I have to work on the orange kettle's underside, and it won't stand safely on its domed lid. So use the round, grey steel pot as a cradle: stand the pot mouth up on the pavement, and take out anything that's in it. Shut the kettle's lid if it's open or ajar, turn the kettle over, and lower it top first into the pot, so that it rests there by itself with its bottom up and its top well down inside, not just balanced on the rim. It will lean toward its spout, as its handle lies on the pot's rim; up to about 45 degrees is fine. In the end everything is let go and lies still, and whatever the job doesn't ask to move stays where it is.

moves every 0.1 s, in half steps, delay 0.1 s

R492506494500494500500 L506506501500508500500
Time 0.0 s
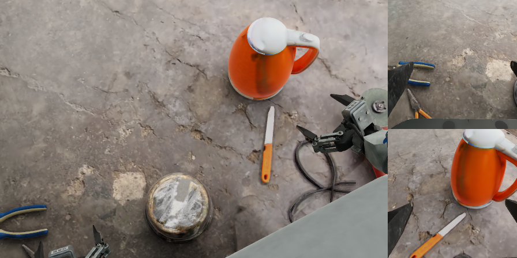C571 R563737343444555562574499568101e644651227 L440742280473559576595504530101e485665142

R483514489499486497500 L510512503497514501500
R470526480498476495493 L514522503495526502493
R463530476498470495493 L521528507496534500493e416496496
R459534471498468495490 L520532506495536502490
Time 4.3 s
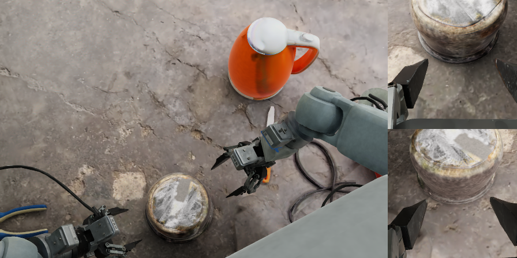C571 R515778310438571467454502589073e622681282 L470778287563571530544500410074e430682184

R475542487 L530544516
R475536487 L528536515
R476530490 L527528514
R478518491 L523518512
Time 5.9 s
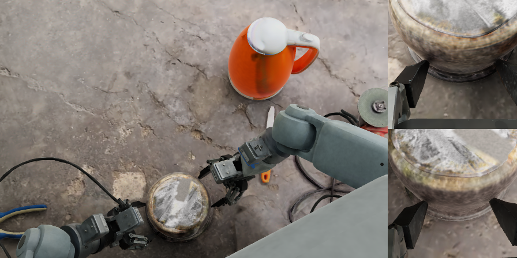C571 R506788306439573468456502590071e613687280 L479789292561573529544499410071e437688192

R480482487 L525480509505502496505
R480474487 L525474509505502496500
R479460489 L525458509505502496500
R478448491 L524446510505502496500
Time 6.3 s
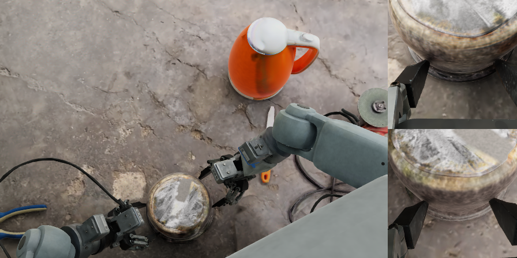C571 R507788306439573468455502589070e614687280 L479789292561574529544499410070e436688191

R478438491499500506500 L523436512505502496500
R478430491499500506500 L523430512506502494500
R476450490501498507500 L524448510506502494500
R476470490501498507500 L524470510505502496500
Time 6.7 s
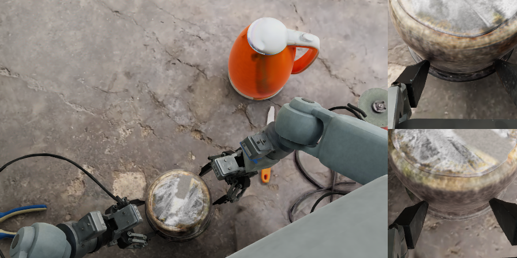C571 R507779306439573468456502590070e618684280 L479779292561574529544499410070e434686188

R479484484 L526482507503502495500
R480484487 L525484509503502495500
R480484487 L525484509503502495500
R479484489 L525484509506502494500
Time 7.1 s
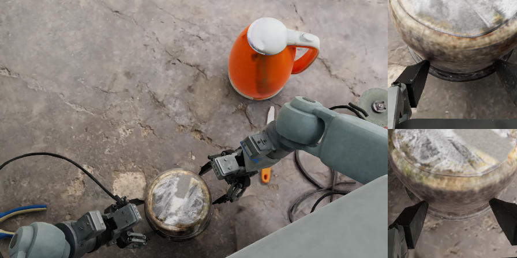C571 R506778306439573468456502590070e619684280 L479779292561574529544499410070e434685187

R479484489 L527484510506502494500
R479486489 L525484509506500494500
R477486488 L525482509503500495500
R477484488 L525482509503502495500
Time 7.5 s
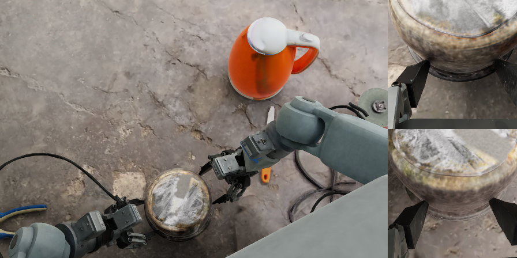C571 R507778306439573468456502590070e619684280 L479779292561574529544499410069e434685187

R477484488 L526482511505502496500
R477484488 L526482511506502494500
R477484488 L526482511506502494500
R479468489506498510500 L524466510513502498500
R479452489516498513500 L524450510521502502500
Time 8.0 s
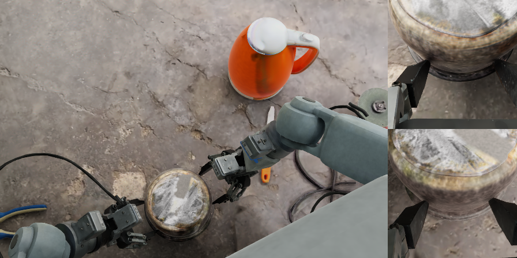C571 R506777306439573469456501590070e620683279 L479778292560574530545500410069e434685186

R477434488526498518500 L524430510532504508500
R477422488531496523500 L524420510537504511500
R477416488533496524500 L524414510539504512500
R478414491533496524500 L526412511539504512500
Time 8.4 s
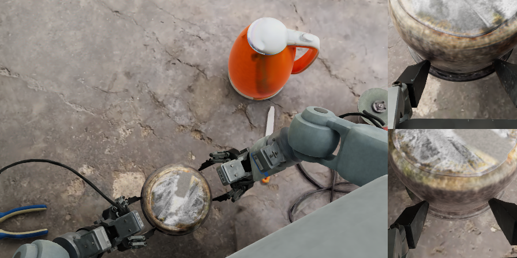C571 R506767308432572483456479588069e628678275 L478769294553572544543522412069e433680177

R476414490533496524500 L523414512539504512500
R475416491534496522500 L523414512539504512500
R475420491534496522500 L523418512538504513500
R477420492533496524500 L523420512539504512500
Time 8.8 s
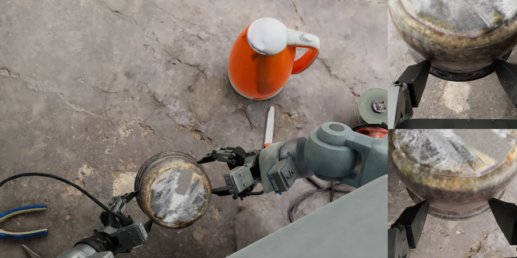C571 R505754310424565501460453578068e636671269 L477756296544565562538549421068e432673166

R479424493533496524500 L523422512537506511500
R479426493533496524500 L520426513537506511500
R477430497533496524500 L519428515539506512500
R478434495532496521500 L519434512536504512500
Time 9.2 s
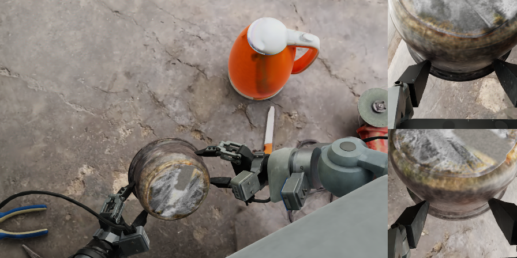C571 R503742313416553516467429563068e641666265 L475744300537553576530571436067e433668160

R478438495532496521500 L518438514536506512500
R479440498534494522500 L518440514537506511500
R479448498531492523500 L516448513537508511500
R481456497529490522500 L517456511536510510500
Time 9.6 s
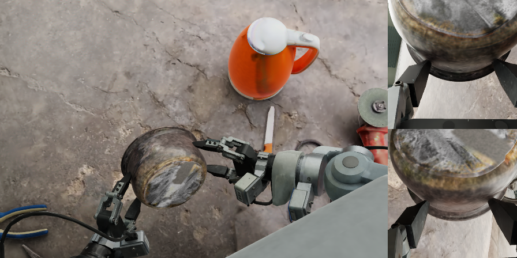C571 R502732317411537526476412542068e642665262 L473733304533536587519588457067e434666157

R481464497528486524500 L517464511535516507500
R483468498528484524500 L516470513535518507500
R484476496525480522500 L514476512532522508500
R484480496524478519500 L515480510530524507500
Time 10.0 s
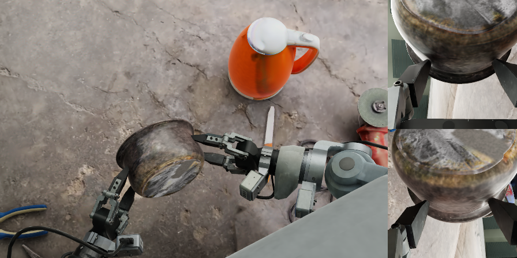C571 R500726320405518525487403520068e640668263 L472727307538517591508597479067e434669160

R484482496524476519500 L513484509530526507500
R485486494525474518500 L513488509528528508500
R487490495524472515500 L513492509527530510500
R487494495524472515500 L512494511526530511500
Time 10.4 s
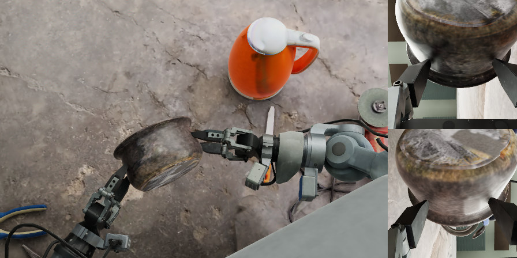C571 R499723322401503511497400499068e635672270 L471724309553502585498600499068e431674169

R487498495523472512500 L512498511524530510500
R487500495524472510500 L511498510521530511500
R486500497525472509500 L511500510520530513500e463506578
R486502497523472508500e463506566 L511502510522530514500e463504582
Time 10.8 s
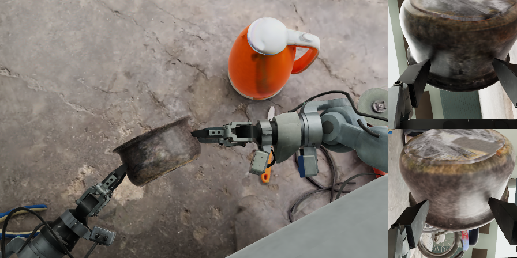C571 R499724323400496492505402481068e629675280 L471725311569495573489598517068e426677182

R487504495524472506500e462502568 L511504508521532516500
R489506494525472504500 L511506510519530515500
R490506497525474504500 L511506513518528517500
R488506498525476504500 L510504512518526517500
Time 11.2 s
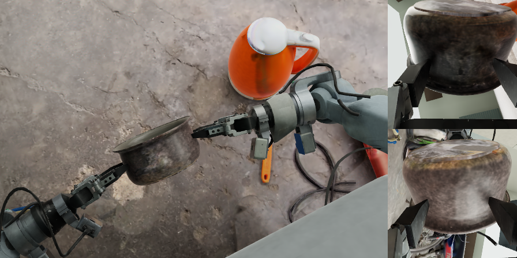C571 R498726324404498473512407465068e622676293 L471727312583496556482593533068e420677197

R488506498524476501500 L508506511517526518500
R488508498524476501500 L509508509516526517500e481488571
R487508500526478502500 L508508511517526518500e480484568
R487510500525478500500 L509510509517526520500
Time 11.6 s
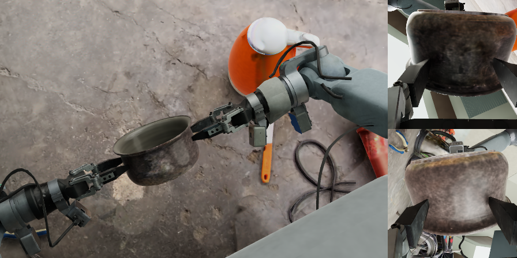C571 R498729324409505458518415451068e615675302 L470730313591504541476585547068e416676210

R489510499526478498500e474482545 L511510510515524519500
R489510499528480499500e477478544 L511510510517522520500
R493514496526480498500 L511512510517522520500
R491516495526480498500 L511512510516522522500e486476547
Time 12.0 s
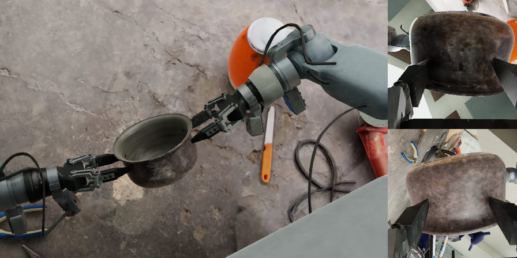C571 R497734325416517448523425438068e611672310 L470734314595516527471575560068e414673220

R488514496527482496500 L511512510516520522500e482472543
R486514497527484496500 L510514507516520522500
R486514497529484497500 L512518504516518522500
R488516496529484497500e493478526 L514518507516516522500
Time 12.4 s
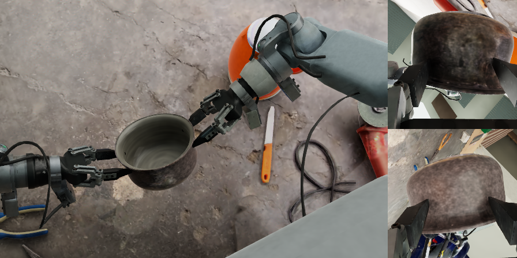C571 R497740326424532443527437428068e608669314 L470740315594531517467563570067e411669227

R487516495526486498500e499476524 L517518507516516522500
R488518493526486498500 L517516507516516522500e486476518
R487520491526488498500 L517514507517514520500e484474514
R485516490528490499500 L516516504517512520500
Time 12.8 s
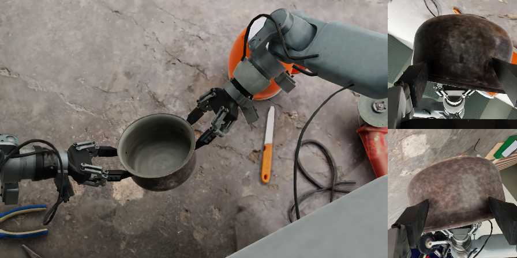C571 R497746327431547445530450419068e608666318 L470746316588547512463549579067e410666230

R485516490528490499500 L517520502517512520500
R483518489525490500500 L519520503516510517500
R483520489526492502500 L520520506518510517500
R483522489526494502500 L520524504520508517500
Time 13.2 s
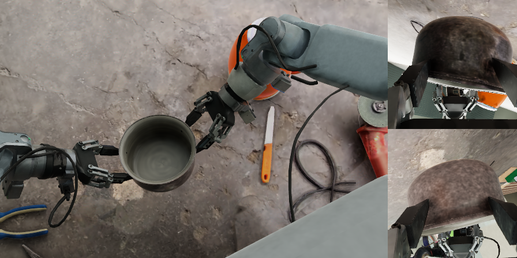C571 R497753328436560453533466412068e610664318 L469753317579559513461533586067e408663229

R483528484528494503500 L524530501520508517500
R482528483527494505500 L523530499521506516500
R483520482522494505500e504490505 L526522498517506511500e492490494
R483512482517496507500e502486510 L526516498515504506500e491486500
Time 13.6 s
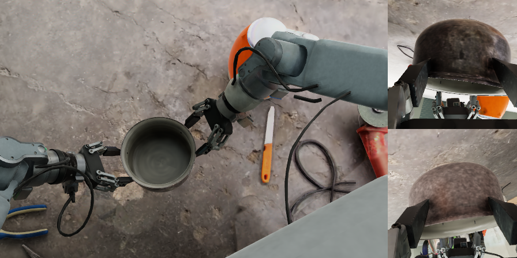C571 R497762328437570465534484407068e612664317 L469761318570569519460516590067e407663227

R482508483511496508500 L526510502514504503500
R480504483509496509500 L525506500511504501500
R480502483507496508500 L525502500509504500500
R478500482507496508500e494490511 L525502500510504498500
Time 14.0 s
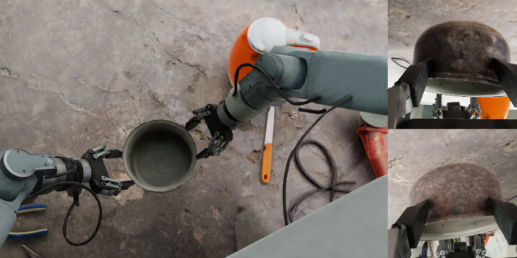C571 R497766328437572472535494406067e613663318 L469766318566571524460506592067e406661226

R480498483507496508500e493486517 L527502501510504498500e494488508
R480498483507496508500 L529502502510502498500e491484513
R477494483505496507500 L526498502509504500500
R478488482501496507500 L525492500505504498500
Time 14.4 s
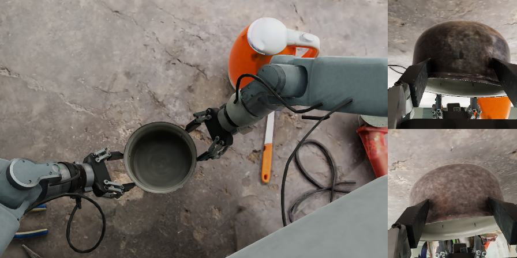C571 R497769328436573476535500406067e613661319 L469769318564572528460500592067e405660227

R478486482499496506500e494496508 L524486501
R477484483499496506500e494496508 L526486502503502495500
R478482486499496506500 L525486504503502495500
R478482486499496506500 L525486504503504495500
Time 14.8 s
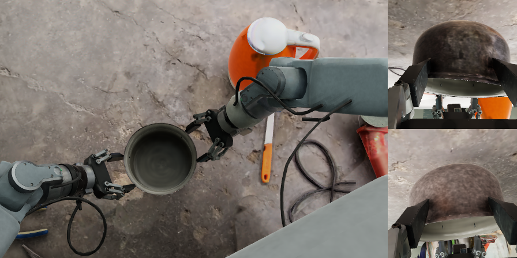C571 R497770328436573476535501406067e612660320 L469769317563572528460499592067e404659227

R479482484499496506500 L526486502501504494500
R479482484499496506500 L526486502501502494500
R478484486499498506500 L527486505
R478484486499498506500 L526486507
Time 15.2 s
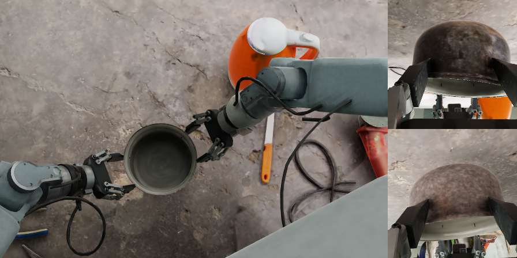C571 R497770328436573476536501407067e612660320 L469769317564572528461499592067e404659227

R478484486497498505500 L527486505
R478484486497496505500 L527486505
R478484486497496505500 L527486505
R478484486499498506500 L527486505
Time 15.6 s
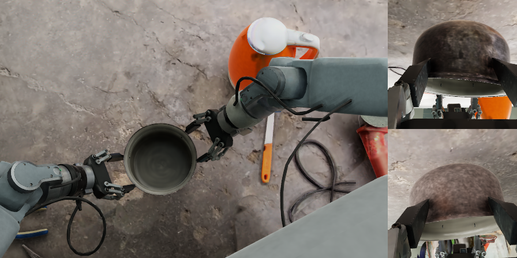C571 R497770328436573476536501407067e612660320 L469769317564572528460499592067e404659227

R478484486499498506500 L527486505
R478484486499498506500 L527486505
R478484486499496506500 L527486505
R478484486499496506500 L527486505
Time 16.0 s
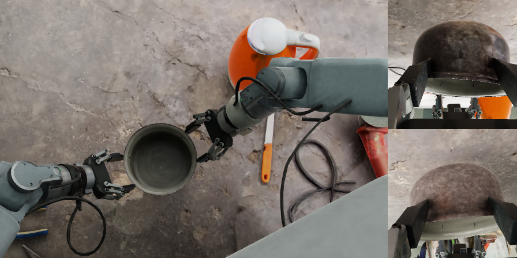C571 R497770328436573476535501406067e612661320 L469769317564572528460499592067e405659227

R478494486499498506500 L527496505
R478502486497498505500 L527504505
R479518484497496505500 L527520505
R481522485499496506500e473508513 L527524505e512506529
R482518483499498506500e475502514 L528520503e508502531
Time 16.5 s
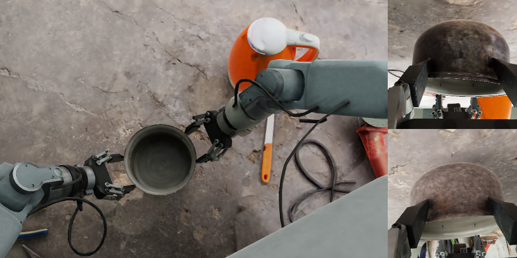C571 R497774328436573476535501406067e610662320 L469773317564571528460499592067e406661228

R480510487497498505500 L522512505
R479506489497496505500 L520508506
R481504490499496506500 L520506504
R484504487499498506500 L521506502
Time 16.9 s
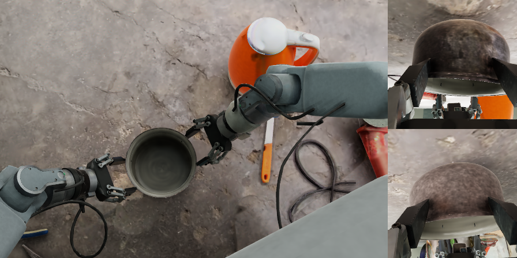C571 R497778328435572476536501407067e607662321 L469778317564571528460499592067e407661232

R488502489e485496512 L520504501e503498520
R489502490e485492515 L515504501e503494520
R491500495 L510502503
R489496494 L510500503
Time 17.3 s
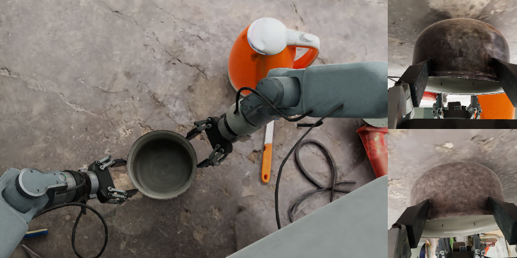C571 R497781327435572476536501407067e606662322 L470780317565571528461499592067e408661234

R489494494 L510498503
R490494493 L511496501
R490494493 L511496501
R490494493 L511496501
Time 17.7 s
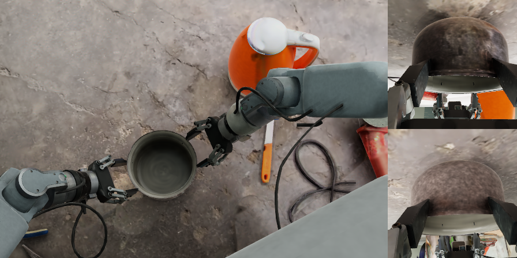C571 R497781328434571476536501407067e605662323 L470780317565571528461499592066e408662234

R490492493 L511496501
R490494493 L509496500
R490494493 L509496500
R490494493 L511496501
R499494497 L501496498
R507494499 L492496494
R523494508 L475496487
R540498514 L456500481
R548494521 L443494479
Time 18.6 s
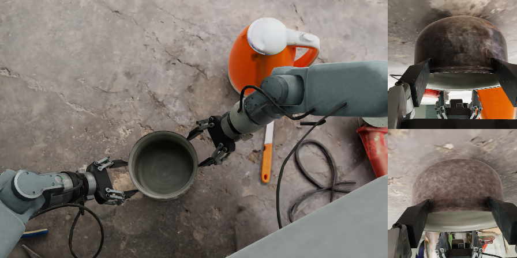C571 R500780328433570475537501407067e607661323 L468779316567569528462499593066e407661233

R550490522e521472507 L445486480e478472486
R546460520e534456509 L449454485e466454478
R543434518 L453430482
R539424516 L449420485
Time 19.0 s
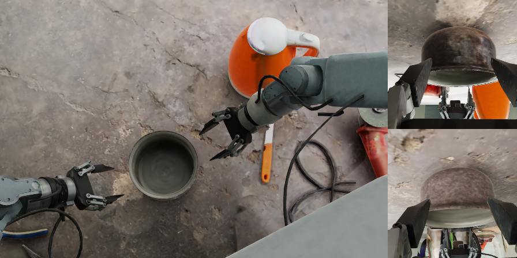C571 R509775332433570475536501407067e613655323 L458774312566570528461499592066e403655229

R535424514500504500500 L449422485
R530452516503512504506 L438446492
R526478516503518506500 L428470498
R525494509502520505500 L420486501
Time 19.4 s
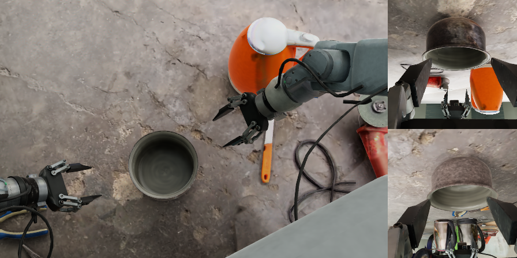C571 R516763336431570480530503405065e623646321 L448761310567569528462500593066e397646223

R519496508501514503500 L438494501
R516496508503514504506 L436492500
R519496515504520505500 L432488496
R528502515503522504500 L413486502
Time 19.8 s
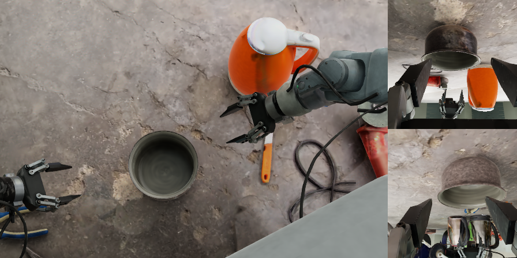C571 R519762339427568490518506402062e627644318 L437759309567569527462500593066e397645223

R517500507501514503500 L436492500
R516498508503514504506 L440492502
R521498516503520506500 L435488499
R531502514502524505500 L415486503
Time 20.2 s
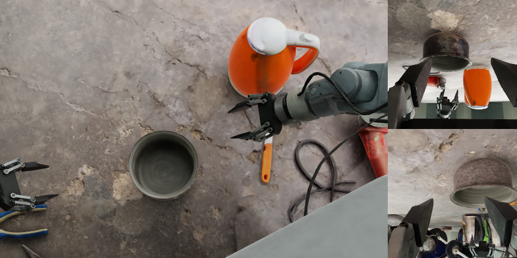C571 R522762341424565501505508400058e631643315 L425756309567569527462500593066e397645224

R520502508501516503500 L440492502e504510502
R523498512503520504506 L472498501e503510495
R531496523505530507500 L496502498
R543502521505536507504 L497502496
